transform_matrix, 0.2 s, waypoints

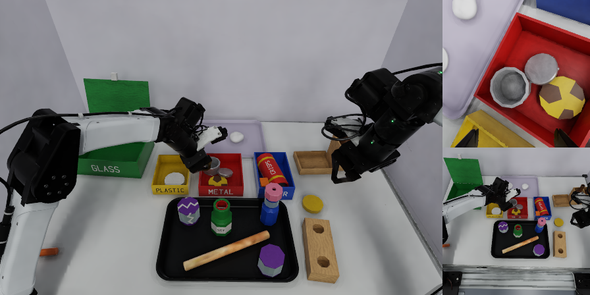R 252 -270 241, 23 12 -96, -45 89 0, 67. L 441 66 99, 42 -34 -84, -85 -47 -24, 67. Camera -169 5 677, 75 0 -66, 1 -100 1
right matrix: -0.860 -0.453 0.233 0.252 -0.436 0.891 0.122 -0.270 -0.263 0.003 -0.965 0.241; gripper: 0.067
left matrix: 0.316 -0.849 0.422 0.441 -0.813 -0.472 -0.341 0.066 0.489 -0.236 -0.840 0.099; gripper: 0.067

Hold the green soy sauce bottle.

right matrix: -0.861 -0.452 0.231 0.252 -0.435 0.892 0.123 -0.270 -0.262 0.005 -0.965 0.241
left matrix: 0.415 -0.764 0.494 0.365 -0.606 -0.637 -0.477 0.041 0.679 -0.101 -0.727 0.159; gripper: 0.072
